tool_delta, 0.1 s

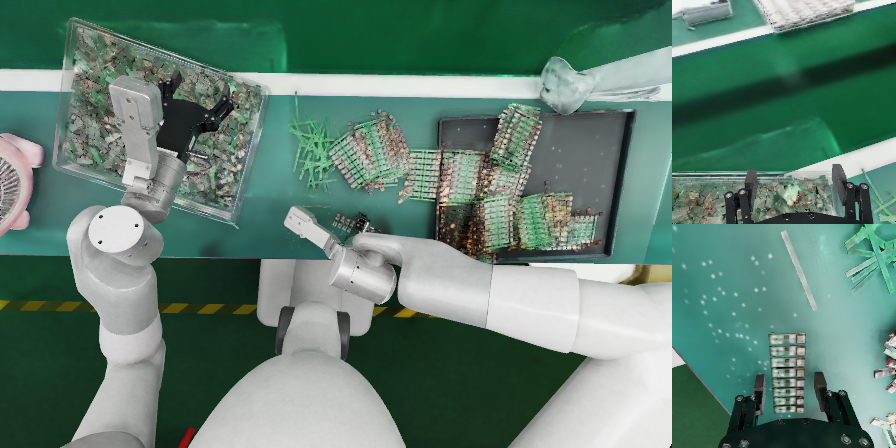R 42 702 -195, 0 100 0, 41 0 91, 46. L -211 555 77, 20 57 79, 96 2 -26, 71. Camera 725, 0 97 -25, 100 0 0

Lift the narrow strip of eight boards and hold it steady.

R501499505500500500501
